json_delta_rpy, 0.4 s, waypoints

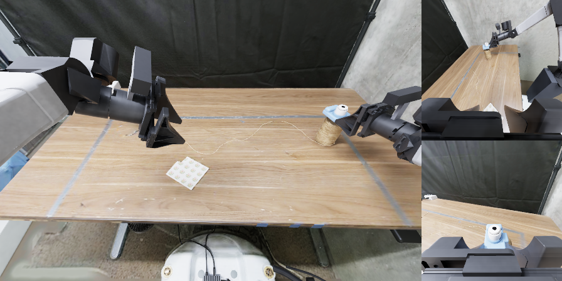R 540 -441 142, 94 28 -18, 28 -96 1, 49. L 406 81 242, 23 -86 -46, -97 -19 -13, 59. Camera 102 4 533, 68 0 -73, -2 -100 -2

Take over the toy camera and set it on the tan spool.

{"right": {"position": {"x": 5.8, "y": -15.7, "z": 0.3}, "rotation": {"roll": -0.4, "pitch": -1.5, "yaw": -1.3}, "grip": 0.09}, "left": {"position": {"x": 0.1, "y": -0.1, "z": 0.1}}}
